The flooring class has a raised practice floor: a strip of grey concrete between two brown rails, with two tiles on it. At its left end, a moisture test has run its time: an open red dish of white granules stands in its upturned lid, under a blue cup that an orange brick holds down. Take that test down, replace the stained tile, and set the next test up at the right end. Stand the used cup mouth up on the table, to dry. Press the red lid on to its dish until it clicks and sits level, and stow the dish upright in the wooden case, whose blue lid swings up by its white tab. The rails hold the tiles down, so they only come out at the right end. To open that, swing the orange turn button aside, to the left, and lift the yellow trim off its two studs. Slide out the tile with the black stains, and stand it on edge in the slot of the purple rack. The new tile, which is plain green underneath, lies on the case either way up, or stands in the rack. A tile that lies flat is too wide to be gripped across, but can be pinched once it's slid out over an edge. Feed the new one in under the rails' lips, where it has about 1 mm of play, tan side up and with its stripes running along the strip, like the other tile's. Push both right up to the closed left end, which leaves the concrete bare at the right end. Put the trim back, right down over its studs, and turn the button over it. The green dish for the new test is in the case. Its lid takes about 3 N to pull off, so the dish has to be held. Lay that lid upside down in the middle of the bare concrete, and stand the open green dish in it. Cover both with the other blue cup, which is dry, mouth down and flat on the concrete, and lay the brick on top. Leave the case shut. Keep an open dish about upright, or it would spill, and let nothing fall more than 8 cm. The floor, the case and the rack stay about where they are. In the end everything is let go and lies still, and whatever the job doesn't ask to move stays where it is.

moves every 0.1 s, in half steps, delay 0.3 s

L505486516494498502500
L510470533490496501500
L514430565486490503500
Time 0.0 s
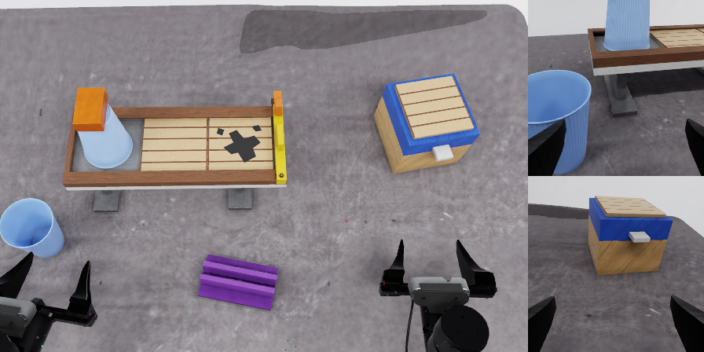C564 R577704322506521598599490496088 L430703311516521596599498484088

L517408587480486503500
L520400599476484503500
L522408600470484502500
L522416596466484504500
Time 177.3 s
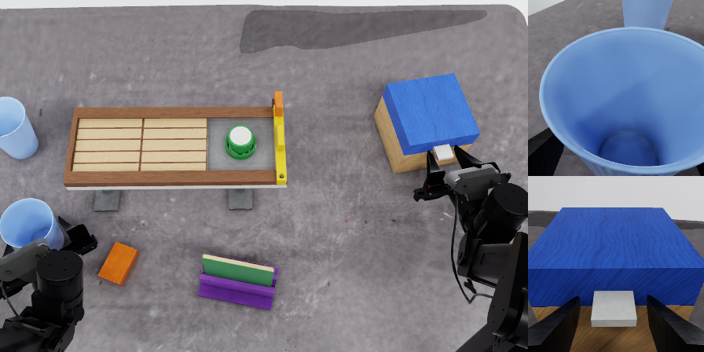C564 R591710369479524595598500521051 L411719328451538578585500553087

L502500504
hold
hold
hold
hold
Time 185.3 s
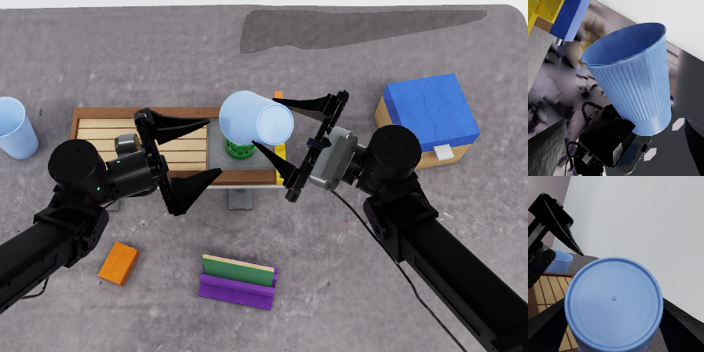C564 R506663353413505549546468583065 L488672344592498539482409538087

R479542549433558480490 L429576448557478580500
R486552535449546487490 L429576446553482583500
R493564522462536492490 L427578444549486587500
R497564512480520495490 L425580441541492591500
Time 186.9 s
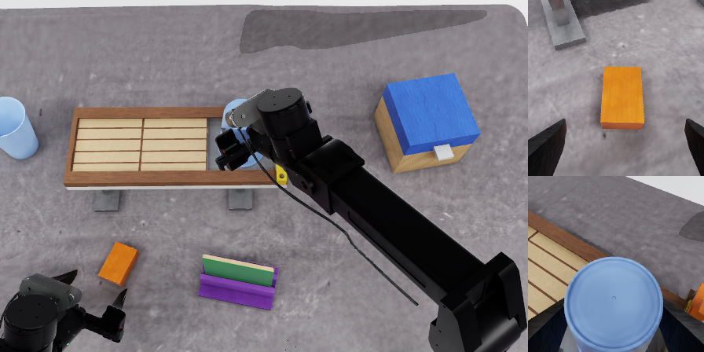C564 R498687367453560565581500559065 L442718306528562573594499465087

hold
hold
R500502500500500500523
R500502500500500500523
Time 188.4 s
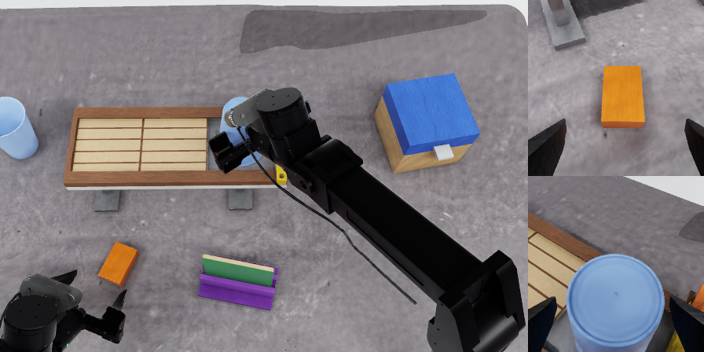C564 R498688367453560565581499559087 L442718306528562573593500465087

L522538565508500496500
L522526561510500497500
L521514553510500497500
L512502533508500496500
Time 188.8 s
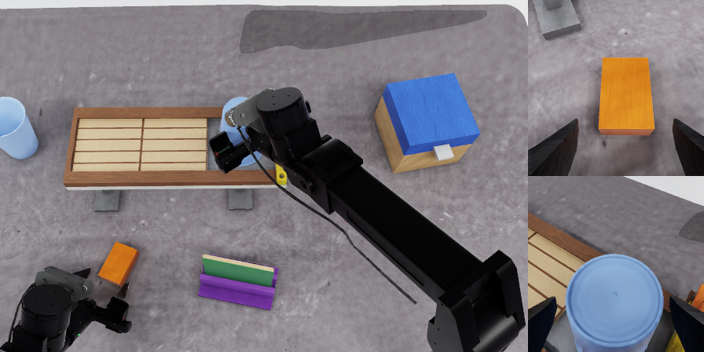C564 R498688367453560565581500558087 L444727311527565571594500465069

L507492518506500496500
L502494508
L500498504
L502496504
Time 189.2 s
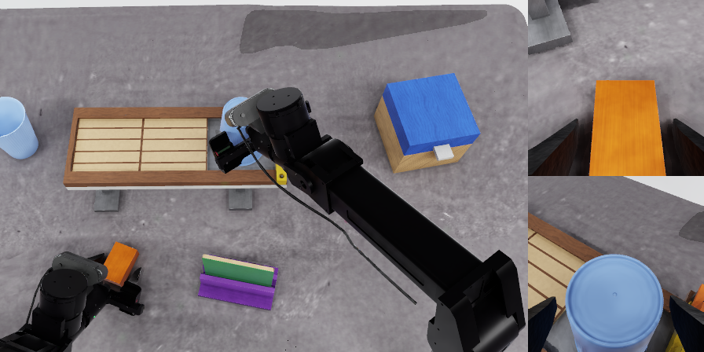C564 R498688367453560565581500558087 L447731318528562573593500464068

L502496504
L502498504
hold
hold
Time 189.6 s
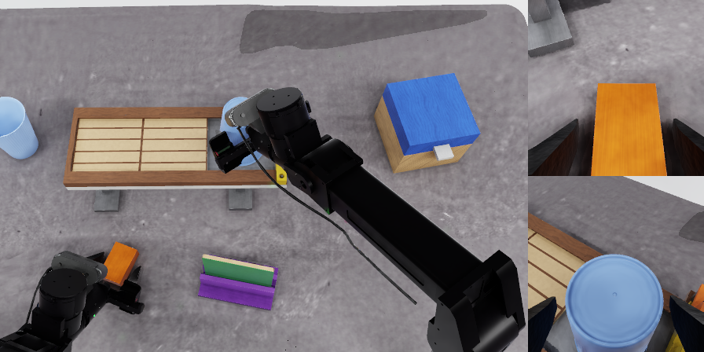C564 R498688367453560565581500558087 L447730319528562573594500465068

hold
L500498500500500500461
L500498500500500500461
L500500498500500500474
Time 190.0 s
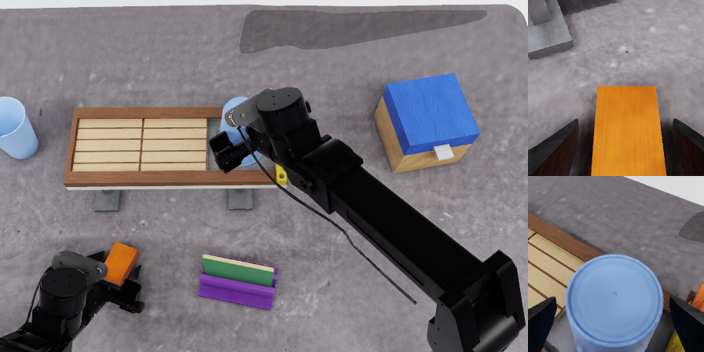C564 R498688367453560565581500558087 L447730319528562574594500465068

L498502498498498500488
L498502498500498500488
L498502498500500500488
R509488487 L502478500
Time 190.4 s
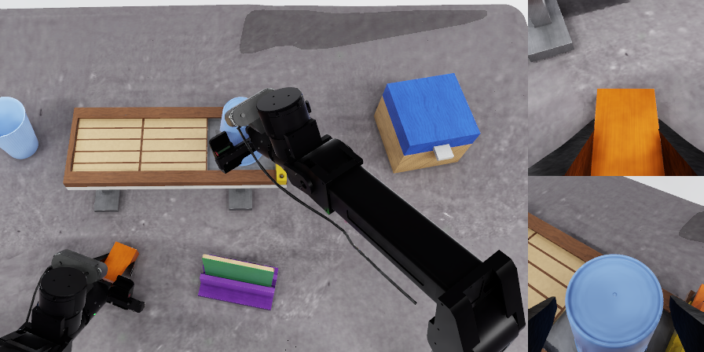C564 R498688367453560565581500558087 L447730319528561574594500465042

R520476473 L502454500
R545462453502504500500 L525422524500502500490
R566460440500506500500 L545402547500504500490
R592470439500512500500 L562394562502506500490
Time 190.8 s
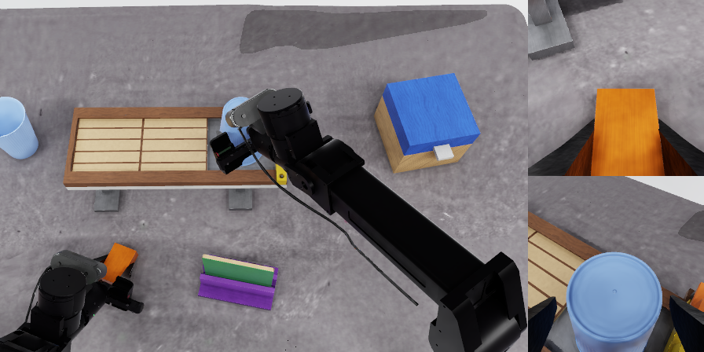C564 R499686366453560565581500558087 L447728319528562573593500464042

R606482444500518500500 L568394566502506500490
R617492447500522498500 L572394568502508500490
R621494447500524500500 L572392570502508498490
R623496447500524500500 L570390570502506498490
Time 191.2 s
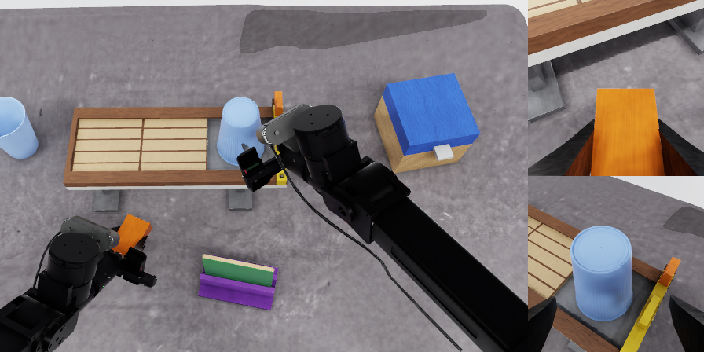C564 R512679355456559568584500555087 L457711327531562572592500460042

R623496447500524500500 L572390568502506498490
R622496445500524500500 L572392568502508500490
R620496445500522498500 L572394568502508500490
R603500450500518498500 L578402573500510500490
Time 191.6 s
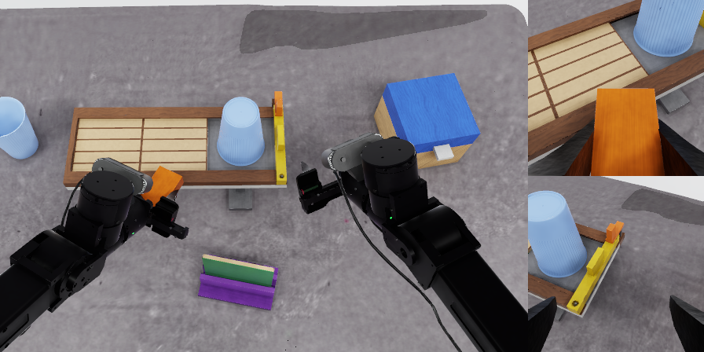C564 R535677346467558575592500540087 L471691341535562570589500455042

R589500455500514498500 L584410575500510500490
R560502466498508500500 L584456575502512500490
R541502476498504500500 L584498573502512500490
R517504487 L561530554500510500490
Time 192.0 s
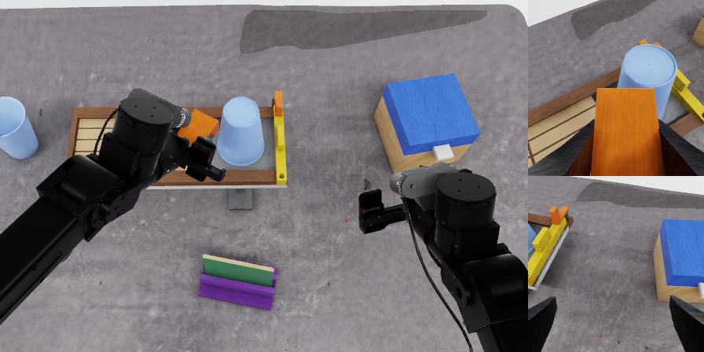C564 R558675336479557580597500525087 L486671356539562568587500451042

R504502492 L538538532502506500490
R498502496 L517524517504502498490
R498500496 L511516513508502496490
L506508508506502496490
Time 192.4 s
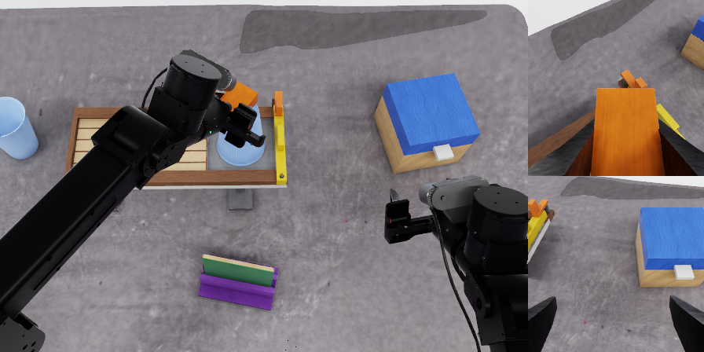C564 R565675333483557580598501521087 L498673367542564565584499446042

L506498506
L502498504
hold
hold
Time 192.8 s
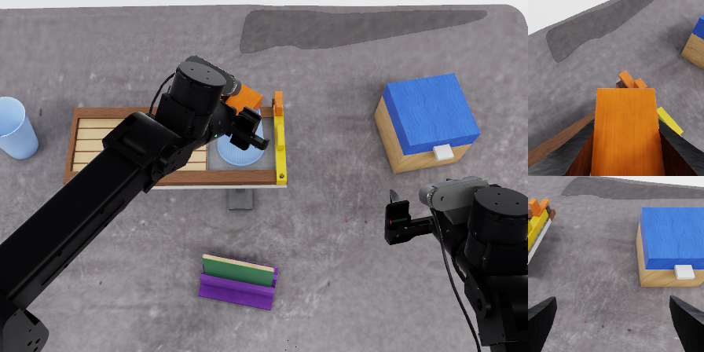C564 R565675333482557580598501521087 L500677368543562565583499445042

hold
hold
hold
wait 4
L500500500500500500524
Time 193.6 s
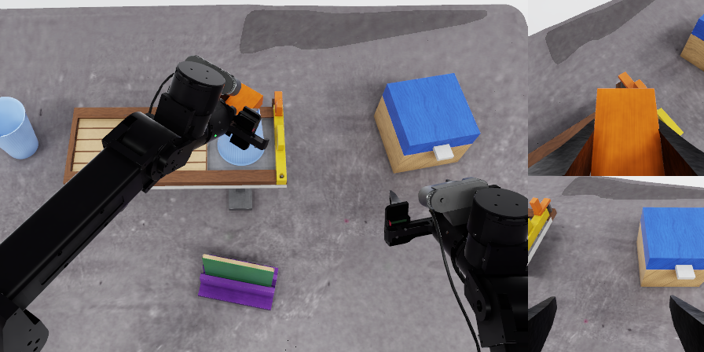C564 R565675332482557580598500522087 L500677369544562565583500444042

L500498500500500500524
L500502498498500502517
L498504496
L498506498
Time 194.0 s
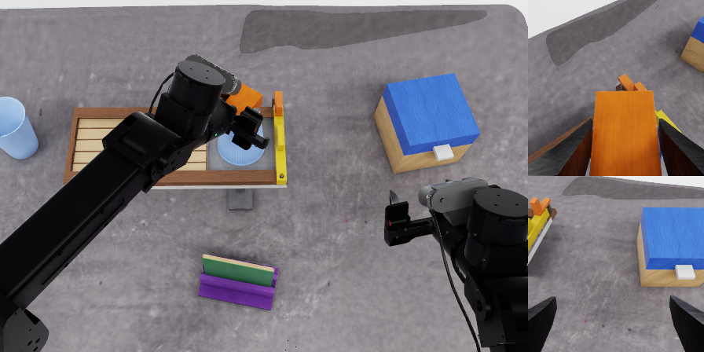C564 R565675332482557580598500522087 L500677369544561566583500444055

L500508498
L500504498
hold
hold
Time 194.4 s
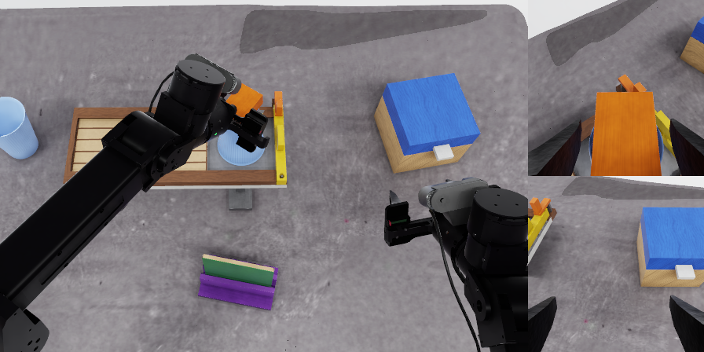C564 R565675332482557580598500522087 L500676369544561565583500444064

hold
hold
L491488487
L482476473
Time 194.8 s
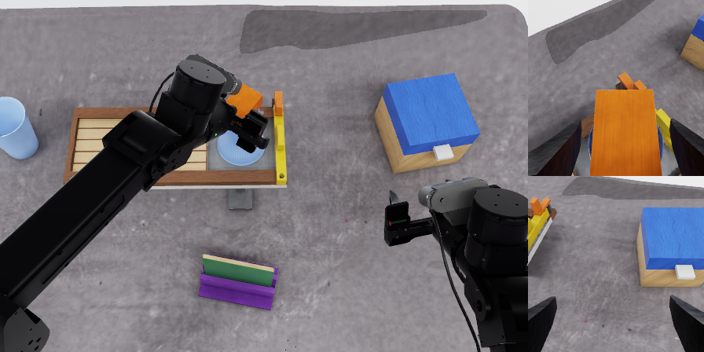C564 R565675332482557580598500522087 L500677369544562565583500444064

L461452452502498498500
L444440436502496498500
L420448429500490500500
L404462428500486500500
L392488425500484500500
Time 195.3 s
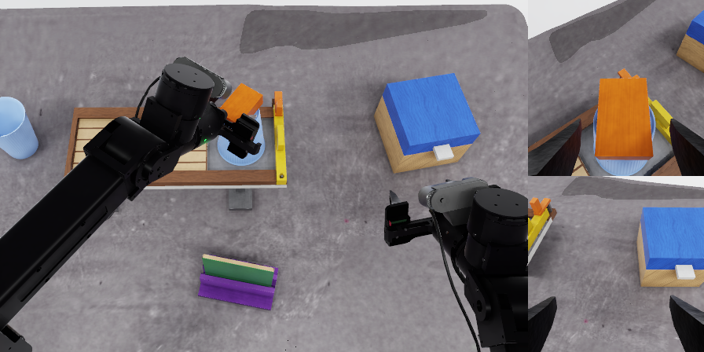C564 R565675332482557580598500522087 L496670362544561566583500444064

L390500423500484498500
L390506423502484498500
L394508425502486498500
L406508432502488498500
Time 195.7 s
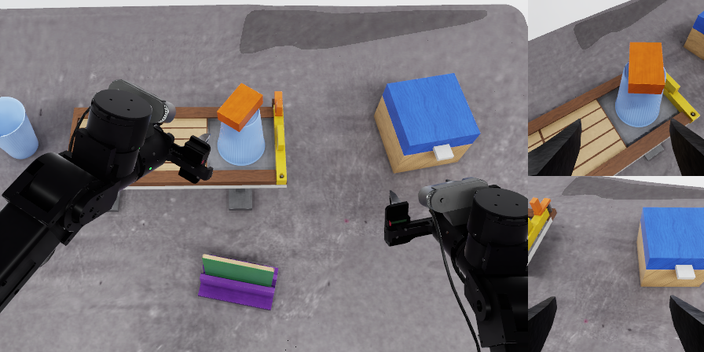C564 R565675332482557580598500522087 L478663348540560569587500450064

L419510441502490498500
L445510457500494498500
L462508468500496500500
L483506483
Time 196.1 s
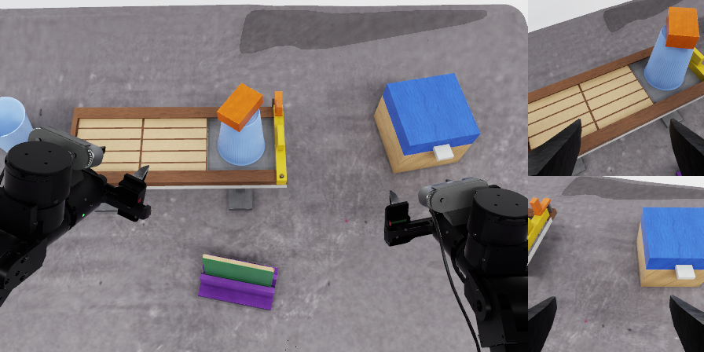C564 R565675332482557580598500522087 L458664334533558575591500459064

L492504492
L498504496
L500504496
L500502496
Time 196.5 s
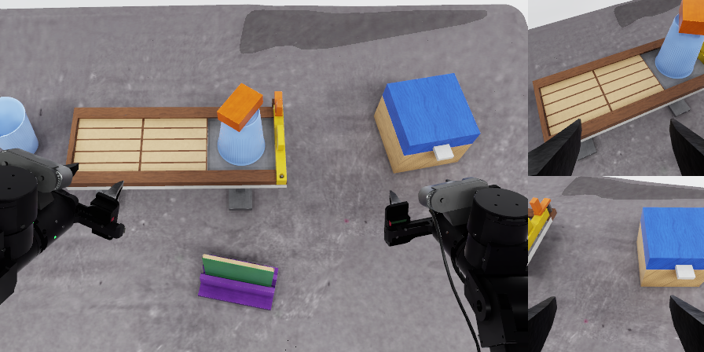C564 R565675332482557580598500522087 L452664330531557576593500462064

L500502496
hold
hold
hold
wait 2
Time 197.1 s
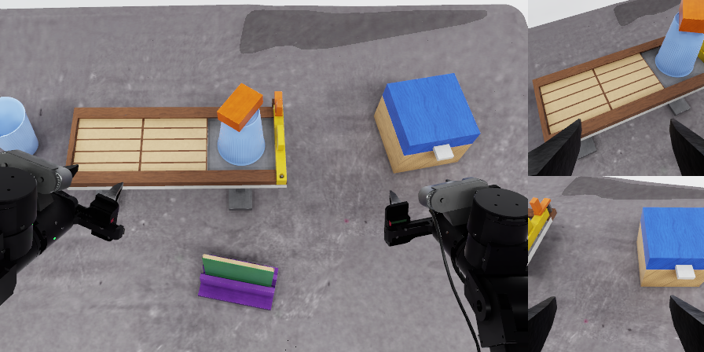C564 R565675332482557580598500522087 L451664329531557576592500462064

hold
hold
hold
hold
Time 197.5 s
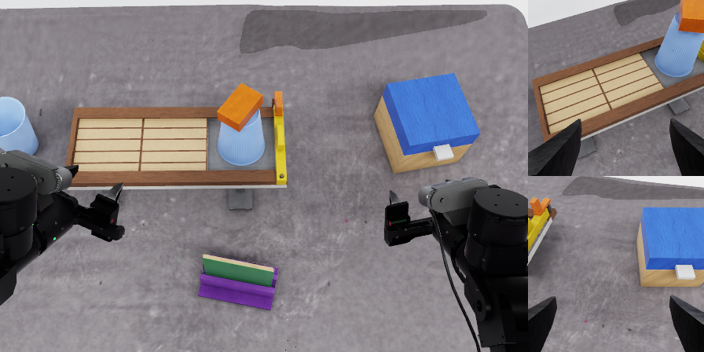C564 R565675332482557580598500522087 L452664329531557576592500462064

hold
hold
hold
hold
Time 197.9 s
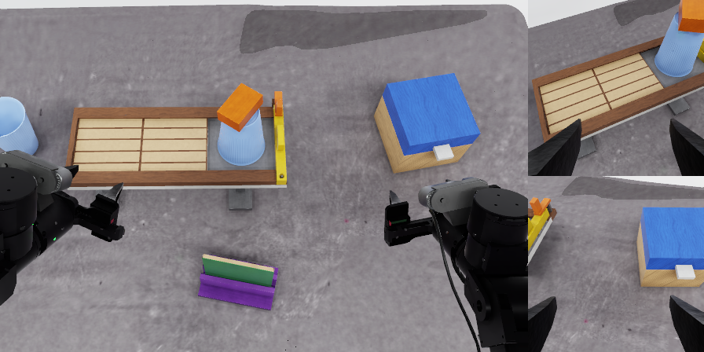C564 R565675332482557580598500522087 L452664329531557576592500462064

hold
hold
hold
hold
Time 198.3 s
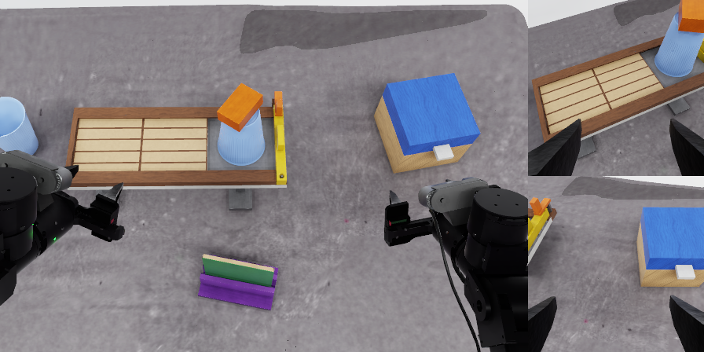C564 R565675332482557580598500522087 L452664329531557576592500462064

done
